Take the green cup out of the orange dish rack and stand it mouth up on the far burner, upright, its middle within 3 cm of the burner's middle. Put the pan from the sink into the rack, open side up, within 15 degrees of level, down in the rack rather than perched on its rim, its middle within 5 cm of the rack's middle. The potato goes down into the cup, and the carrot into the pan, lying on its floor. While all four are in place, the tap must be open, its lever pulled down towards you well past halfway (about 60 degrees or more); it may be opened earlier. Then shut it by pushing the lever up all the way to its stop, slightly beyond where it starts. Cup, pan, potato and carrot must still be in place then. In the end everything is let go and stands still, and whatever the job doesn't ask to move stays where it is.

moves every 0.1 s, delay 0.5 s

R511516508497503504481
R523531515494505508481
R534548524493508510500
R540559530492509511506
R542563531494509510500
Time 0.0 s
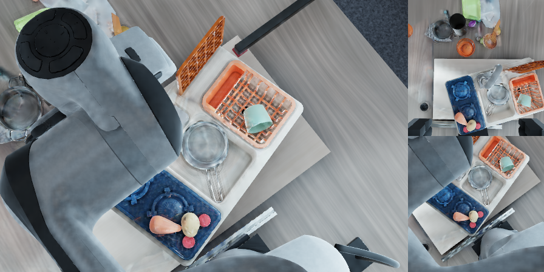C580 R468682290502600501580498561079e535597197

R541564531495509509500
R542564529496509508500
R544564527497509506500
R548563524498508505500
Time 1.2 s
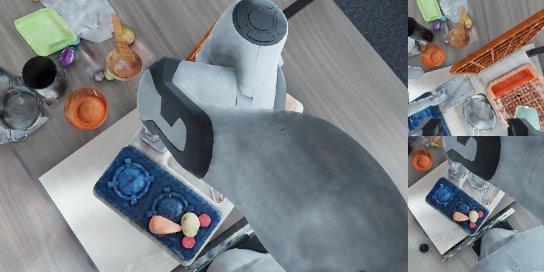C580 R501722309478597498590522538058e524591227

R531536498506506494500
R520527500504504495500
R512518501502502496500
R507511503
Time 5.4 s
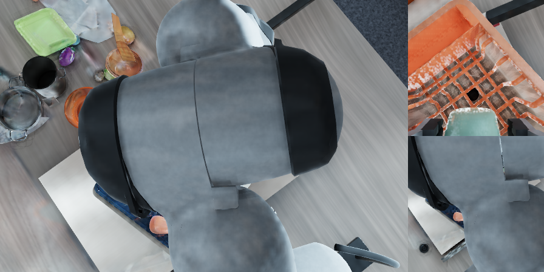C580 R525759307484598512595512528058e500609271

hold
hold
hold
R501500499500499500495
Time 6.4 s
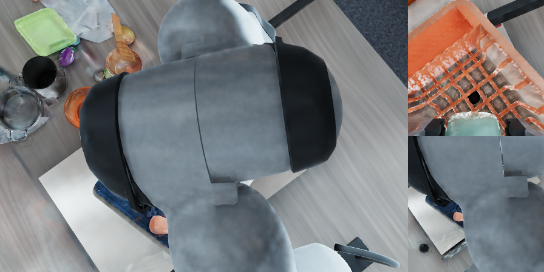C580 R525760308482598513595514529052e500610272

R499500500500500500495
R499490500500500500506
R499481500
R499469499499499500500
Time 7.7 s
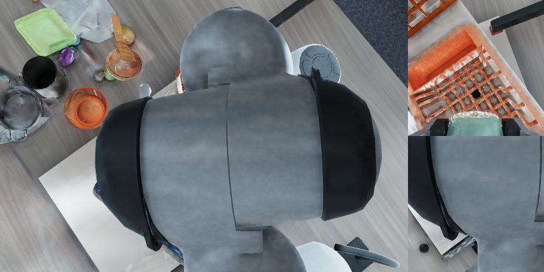C580 R525750309480598502592518535047e506602262

R451465474499487494500
R466475481501492496500
R467477482502492494500
R467477481501490491500
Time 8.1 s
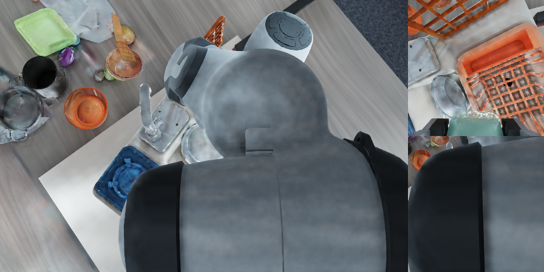C580 R512740302483597480584525549047e512595247

R466477481501490489500
R462475480502489486500
R460474480503488484500
R468478486504491487500
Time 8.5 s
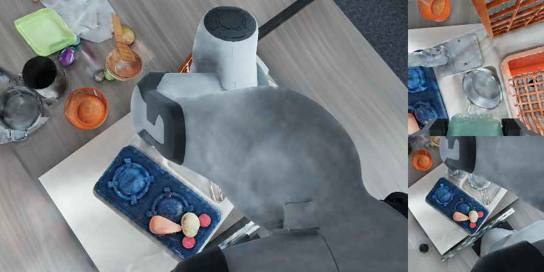C580 R499731296491596474577523559047e519592235

R469479487504490485500
R470480487504490482500
R470481486503489478500
R468483486503489476500
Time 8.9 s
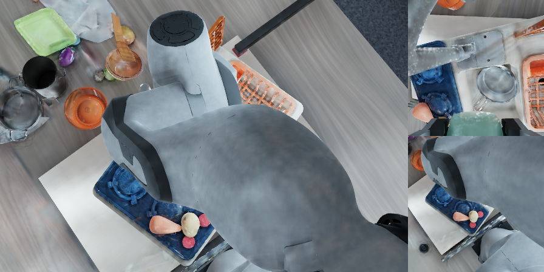C580 R491726290505595471572517567047e520591230

R469489488503489475500
R471495490503490474500
R474503492501490474500
R475508493500491473500
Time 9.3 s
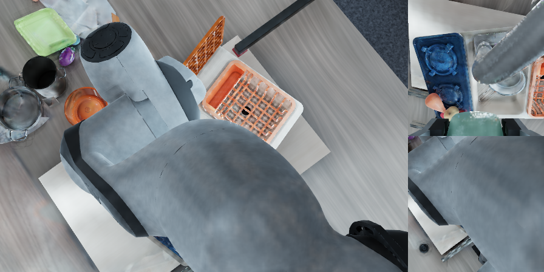C580 R482721284523593471566507575047e519591228

R477515495498492473500
R478520496497492474500
R479529498495493474500
R481535499493494475500
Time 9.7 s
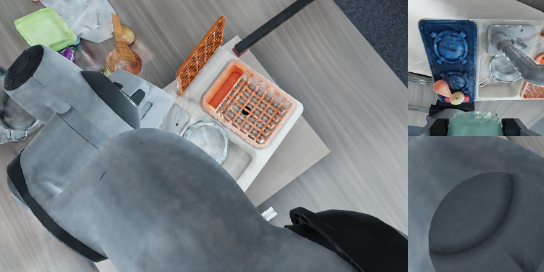C580 R475717278547584473557495582047e512591230

R483543500491495477500
R484548501489496479500
R486539503492497484500
R486537503491498488500
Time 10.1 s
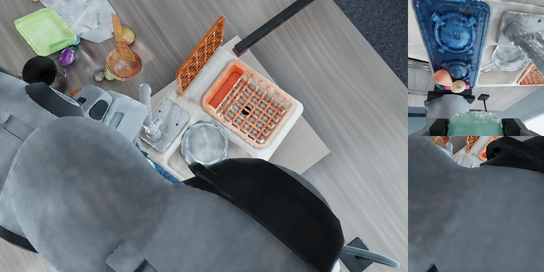C580 R470720273568568472548488587047e497595238

R487533503491499492500
R487527502492499494500
R487523501493500496500
R488520501494501497500
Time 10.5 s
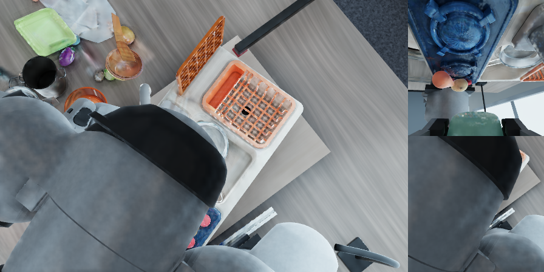C580 R469731272582548468542489590047e479605249

R488517501495501498500
R489514501496501499500
R489512501
R490511501
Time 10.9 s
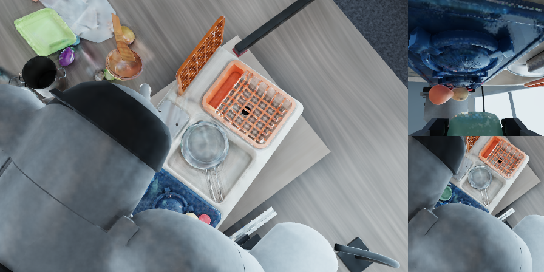C580 R468741272586536464540494591047e468616257

R490510501
R490510500
R490509500
R490506500
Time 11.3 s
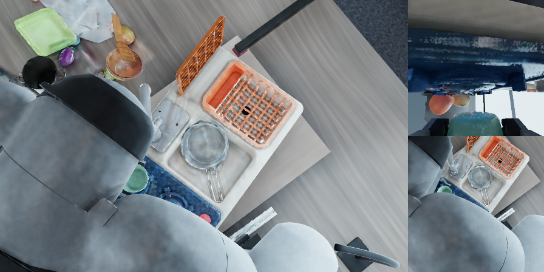C580 R468746272587531462541498591047e464622260

R490504500
R490503500
R490502500
R491502500
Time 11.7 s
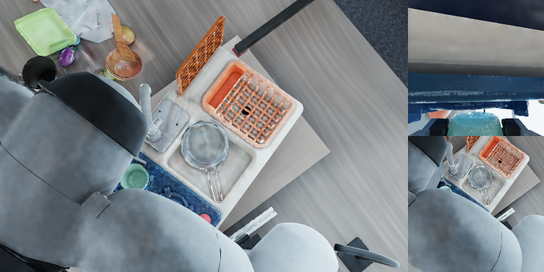C580 R468748272587529461541499591047e462625261

R492502500
R495502500
R497502500
R499502500
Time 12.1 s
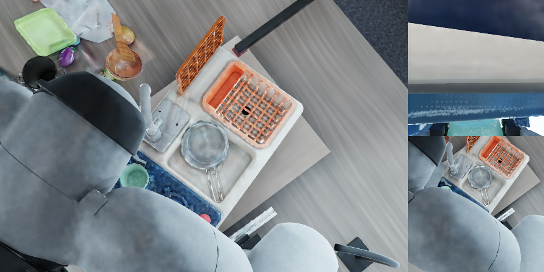C580 R467749272587529461541499591047e462626262

R500501499
hold
hold
hold
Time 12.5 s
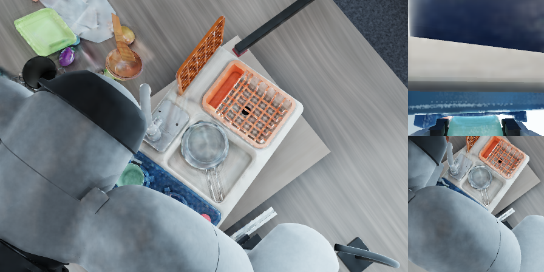C580 R465749272587531461541500591047e462626262

hold
hold
R501500500499500500519
R501500500499500500519
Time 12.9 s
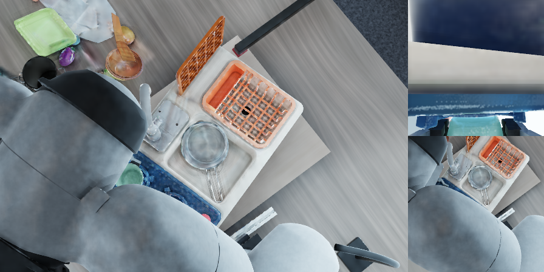C580 R465750272587531461541499591047e462626262

R501500500499500500513
hold
hold
hold
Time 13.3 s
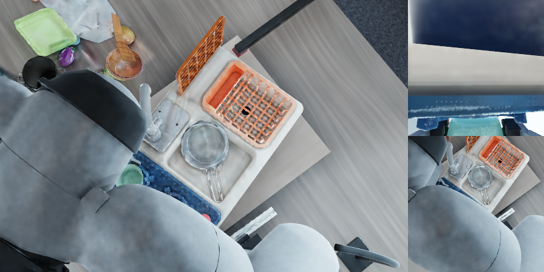C580 R465750272587531461541499591050e462626262

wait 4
R494489503
R487479506
R479463509503502505500
R472450512506504510500
R475436513510508515500
R481427511512510519500
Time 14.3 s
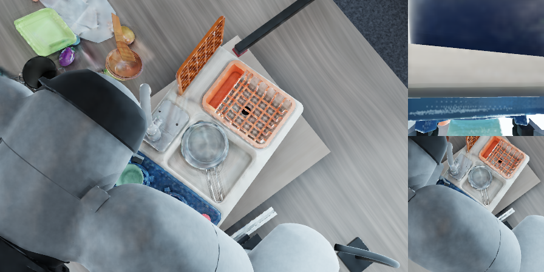C580 R465750272587531461541499591067e462626262

R497425507513513520500
R512427502513516520500
R528437498513518519500
R538446496512520518500
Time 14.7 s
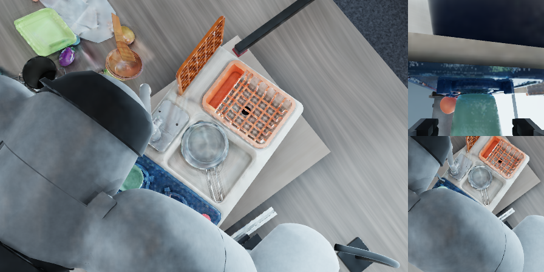C580 R459743275584536460544499590067e465621260

R546459495511521517500
R549468494509521517500
R539479493507516513500
R540487493506515513500
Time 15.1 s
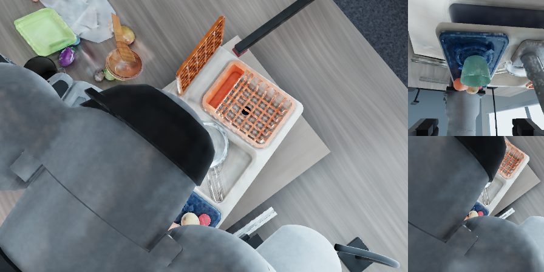C580 R455723279570555454555499583067e480606252

R540492495505516514500
R533496495504513512500
R537501498504514513500
R539505500504516514500
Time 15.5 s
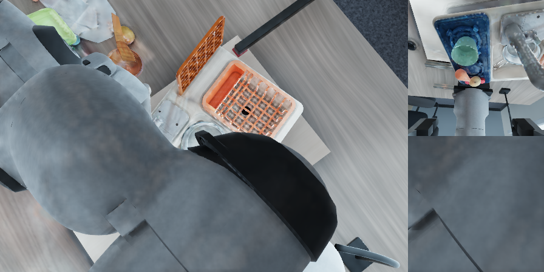C580 R467711280550569447571502570067e499595241

R533506499504513512500
R534512501504515512500
R533516502504516512500
R529517502503514511500
